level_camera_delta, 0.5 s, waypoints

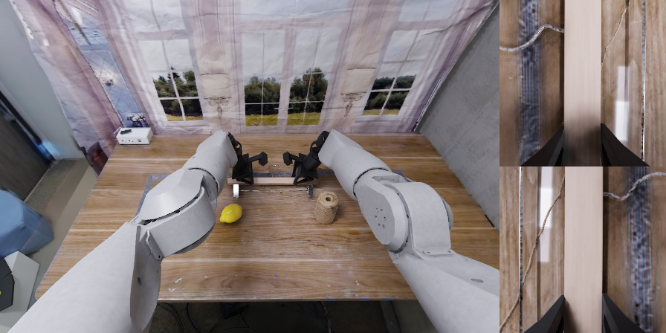R 180 742 621, -42 91 0, 0 0 100, 28. L 4 742 619, 42 91 1, 1 1 -100, 28. Base. Camera 774, 0 73 68, 100 0 0

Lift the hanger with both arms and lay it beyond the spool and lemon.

R501510503501501500525 L500512499499500500525 B500500500
